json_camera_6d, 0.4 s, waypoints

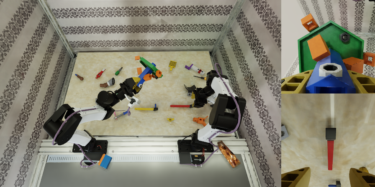R 331 48 967, -29 45 84, -8 87 -49, 48. L -9 -62 777, 81 -57 -12, 32 26 91, 38. Camera 966, -2 -49 -87
{"right": {"position": [0.331, 0.048, 0.967], "rotation": [0.954, 0.205, 0.217, -0.075, 0.868, -0.491], "gripper": 0.048}, "left": {"position": [-0.009, -0.062, 0.777], "rotation": [0.483, 0.779, -0.399, 0.322, 0.265, 0.909], "gripper": 0.038}}

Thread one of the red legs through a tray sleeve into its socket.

{"right": {"position": [0.352, 0.064, 0.992], "rotation": [0.907, 0.249, 0.339, -0.057, 0.871, -0.487], "gripper": 0.047}, "left": {"position": [-0.009, -0.062, 0.777], "rotation": [0.483, 0.780, -0.399, 0.322, 0.265, 0.909], "gripper": 0.000}}
